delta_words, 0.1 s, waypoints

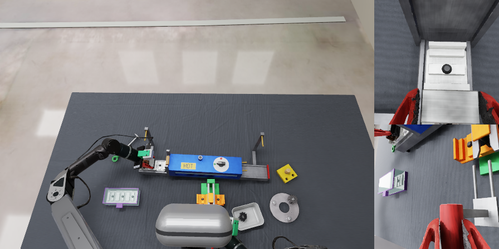R 79 1115 117, -56 54 63, 69 73 -1, 18. L -204 1148 417, 64 76 -5, -7 -1 -100, 44. Camera 1261, -2 88 48, 100 2 0

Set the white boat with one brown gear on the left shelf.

R right 0 tipaway 0 close 18 L right 2 away 1 tipaway 0 close 44
